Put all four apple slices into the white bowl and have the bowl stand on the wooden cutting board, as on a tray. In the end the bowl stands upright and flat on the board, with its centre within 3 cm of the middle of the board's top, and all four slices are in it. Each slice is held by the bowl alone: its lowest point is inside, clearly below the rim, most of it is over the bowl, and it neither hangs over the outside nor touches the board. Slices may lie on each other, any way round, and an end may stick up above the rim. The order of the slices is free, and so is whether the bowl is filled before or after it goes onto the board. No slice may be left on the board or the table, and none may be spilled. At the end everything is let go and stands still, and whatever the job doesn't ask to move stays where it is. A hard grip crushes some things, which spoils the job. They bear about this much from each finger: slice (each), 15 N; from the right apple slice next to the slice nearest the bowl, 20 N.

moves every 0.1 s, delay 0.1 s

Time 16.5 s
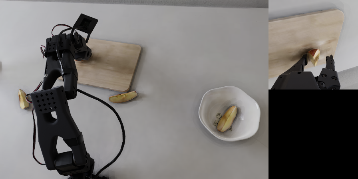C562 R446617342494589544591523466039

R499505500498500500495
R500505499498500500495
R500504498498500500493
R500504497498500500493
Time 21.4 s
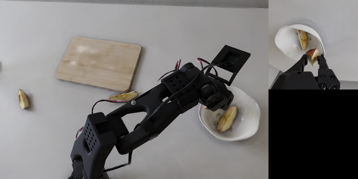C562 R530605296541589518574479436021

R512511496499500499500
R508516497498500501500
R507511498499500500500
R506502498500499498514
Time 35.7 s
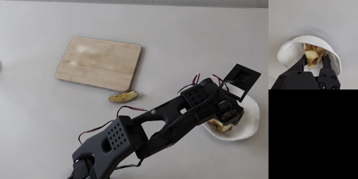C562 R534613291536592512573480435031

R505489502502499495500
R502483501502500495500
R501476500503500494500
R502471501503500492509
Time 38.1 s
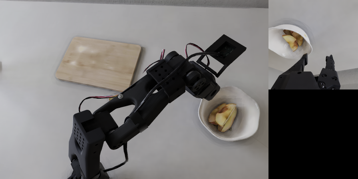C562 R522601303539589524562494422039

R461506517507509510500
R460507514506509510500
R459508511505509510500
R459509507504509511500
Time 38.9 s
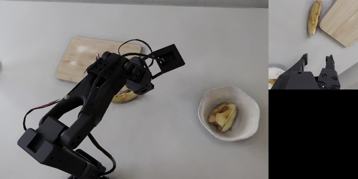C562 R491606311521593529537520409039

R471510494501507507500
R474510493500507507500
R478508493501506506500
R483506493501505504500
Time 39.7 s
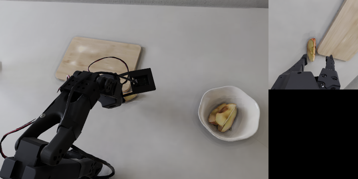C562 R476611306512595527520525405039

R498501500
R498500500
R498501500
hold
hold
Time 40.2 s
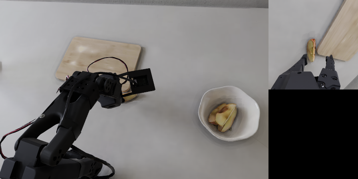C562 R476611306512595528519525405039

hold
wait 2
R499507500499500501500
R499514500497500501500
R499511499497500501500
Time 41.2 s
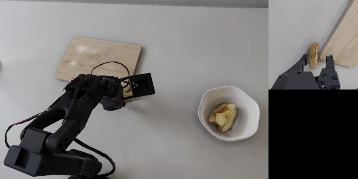C562 R475617306510597523519521404039

R500505501499500500500
R500506500498500501500
R500507500497500501500
R500506502498500501500
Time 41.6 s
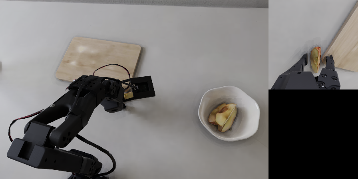C562 R475619306509598520519518403039

R501504501498500500495
R500503499498500500495
R500502499499500500493
R500503498498500500493
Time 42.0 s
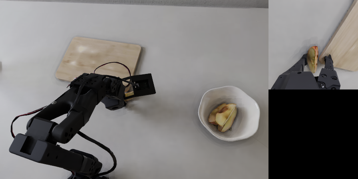C562 R475619307509597522519520404035

R500503497497500501493
R500503496497500501493
R500504496497500501493
R499504496497500501493
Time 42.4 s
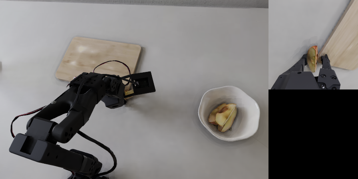C562 R475619309510597524520521404028

R499503496498500501493
R499503497498500500495
R499503497498500501493
R499503496498500501493
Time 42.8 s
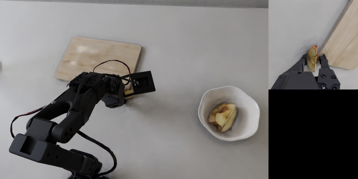C562 R475619309510597524520522404024

R499503496498500501495
R499503497498500501493
R500501499499500500493
R500501499500500500493
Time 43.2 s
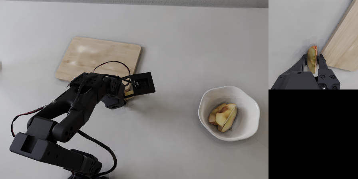C562 R475619308510597523520520404019

R500500499500500500495
R500500499500500500507
hold
hold
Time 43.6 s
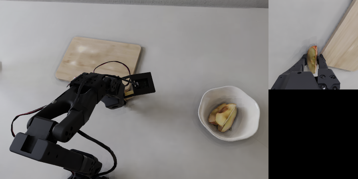C562 R475619308510597523520520404019

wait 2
R500490500502500499500
R500480500504500499500
R505469501508500497500
R512459507513499494500
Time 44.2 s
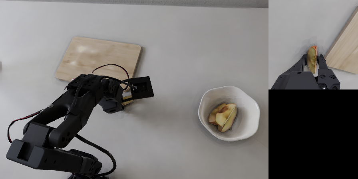C562 R474617304508598518519516403019

R524466504510497491500
R534474502508496489500
R535477501507497489500
R535478501505496488500
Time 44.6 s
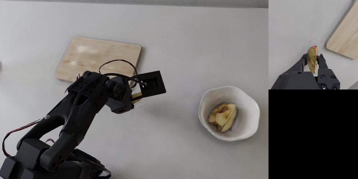C562 R483610301515597521524518405019

R538479499504495488500
R539479498503495487500
R539481497502493487500
R540481497501492487500
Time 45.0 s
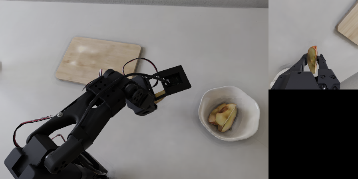C562 R496606298524595521534512407019

R538482498501493487500
R538483497500492487500
R540483496498490487500
R535483497500493488500
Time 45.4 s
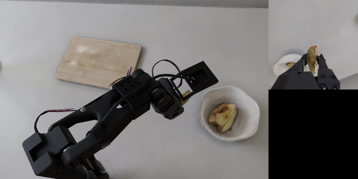C562 R509604295531593518546502411019

R534484497499492487500
R539486495496488487500
R531485497498492489500
R531485498498492488500
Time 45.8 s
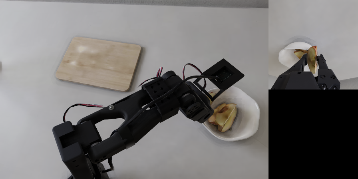C562 R521604292536592516557492418019

R537488494495488488500
R529486496498493489500
R524489498499493491500
R526497497496491493500
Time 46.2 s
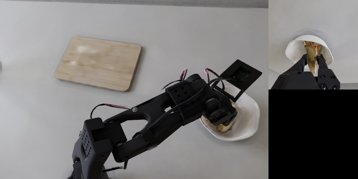C562 R530605290539591514566483427019

R520495497498495493500
R513495501501497494500
R508500502501499496500
R506500502501499497500
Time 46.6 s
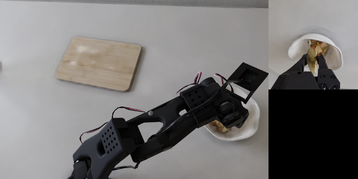C562 R535608289538592512570480432019

R506495502501499496514
R507490503502499494512
R507489503502499494508
R507488503502499494500
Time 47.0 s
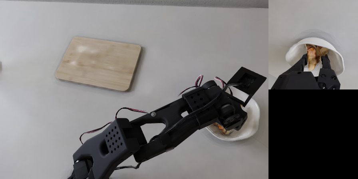C562 R534611288535593511571481432030

R507487503502499493500
R507486503502499494500
R505491502502500496500
R503487502502500495500
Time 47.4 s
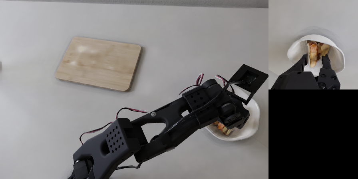C562 R536609289539591512571479432030

R501485500502500496500
R502483500502500495500
R501484500502500496500
R500490500
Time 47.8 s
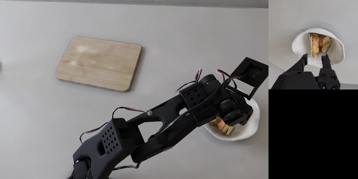C562 R536604289544589514569477432030

R500496499
hold
hold
hold
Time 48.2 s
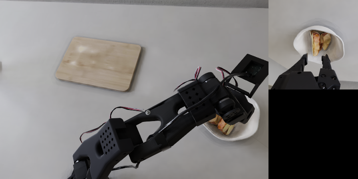C562 R536602289545588515569476432030

hold
hold
hold
hold
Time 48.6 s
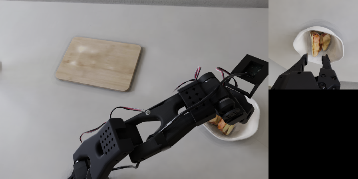C562 R536602289544588515569476432030

hold
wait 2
R494499501499496499500
R489500502497491498500
R481503503495486498500
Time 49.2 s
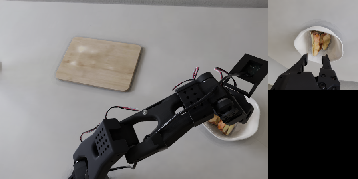C562 R535601289546588515571474434030

R477504503494484498500
R475503506493482498495
R476504506493482498495
R486503504496489499500
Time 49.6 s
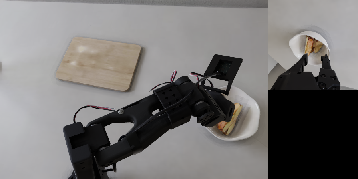C562 R527601289546587517582466454028

R488505504497491499500
R487505504497490498500
R486506504497490498500
R490505502498493499500
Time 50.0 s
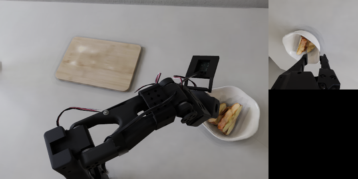C562 R522602290545587520586462467026

R493506502499495499500
R495507503499496499500
R494508503498495500500
R495506503499495499500
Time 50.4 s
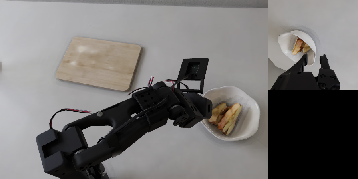C562 R520605290545587521588461473026

R495507502499496499500
R496505502499497499500
R497503502
R498501502
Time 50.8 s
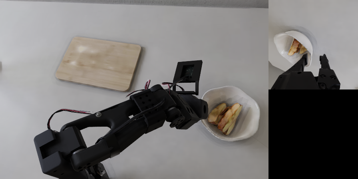C562 R518607290545587521588460477026

R498501502
R498501501
R499500502
R499501502
hold
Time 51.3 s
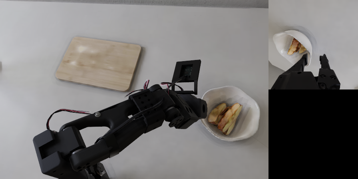C562 R518607291545587522589459477026

hold
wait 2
R502507503
R504513505500499500500
R505516505
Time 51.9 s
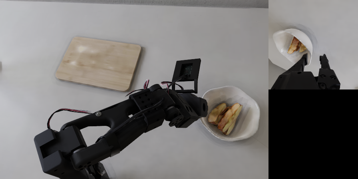C562 R519608292546586523588458478026

R507515504
R508515504
R508515504
R505508503500500500474
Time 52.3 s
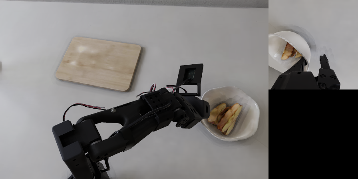C562 R521615293545587522589459479026

R501502502500500500474
R501500501500500500484
R501499501500500500495
R501499501500500499495
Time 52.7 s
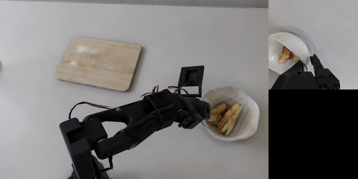C562 R522616293544587522589460479005

R501499501500500499495
R501491501
R501481501
R501476500
R503472501502501497495
R507476503503501495495
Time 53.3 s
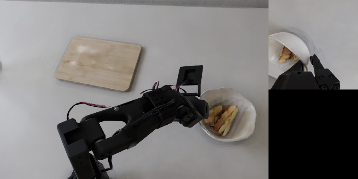C562 R519614292538591518592466480006

R508481504504501494495
R507487502503501495495
R505489501503501495495
R506488502503501495495
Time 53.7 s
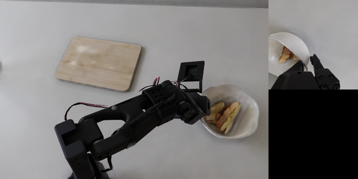C562 R520612293539590518592465480006

R506489502503500495495
R504492502502500496495
R503494501502500497495
R502496501
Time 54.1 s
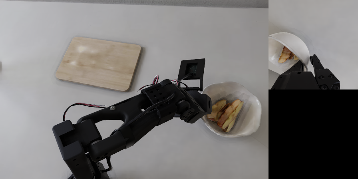C562 R520610293541589520591463480006

R502498501
hold
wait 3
R490500505500496500495
R479499510500492500495
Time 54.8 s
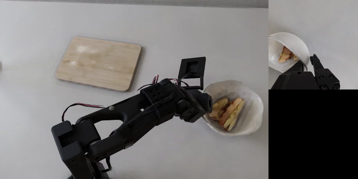C562 R521609294543588521590461480006

R469501513499488501495
R465504513498486502495
R464505512498486502495
R464504513498485502495
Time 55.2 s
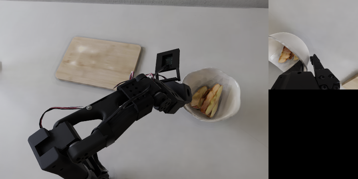C562 R510607299540587529592460494006

R464504513498484501495
R465504512498483501495
R465504512498483501495
R465504512498483501495
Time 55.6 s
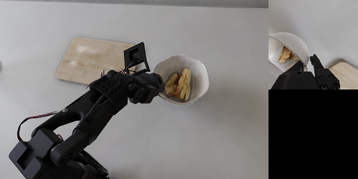C562 R496607306532587537590460516006

R465504512498482501495
R466504512498482501495
R466503511498482501495
R466503511498482501495
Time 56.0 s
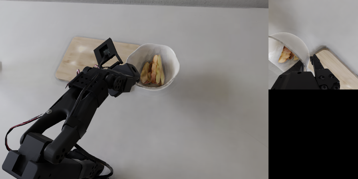C562 R482607312522587544584460538006

R465503512497482501495
R466502513498483501495
R466501514499483500495
R467502512498483500495
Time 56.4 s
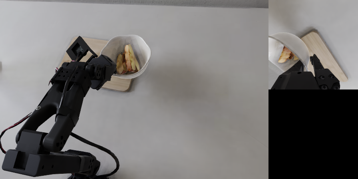C562 R468607318510587548572460557006

R467503512498484500495
R470502512498486500495
R480502507498491500495
R485504505499493500495
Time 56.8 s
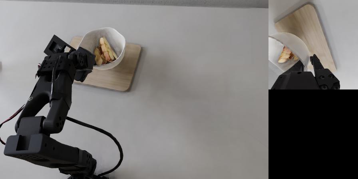C562 R456607323499587549558461571006

R485507505498494500495
R486507504498494500495
R490503503500495500495
R496506502
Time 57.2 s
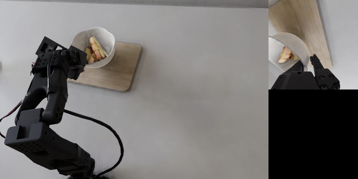C562 R450609325496588547553462576005

R498510500
R498511499
R498509498
R500511496496499499495
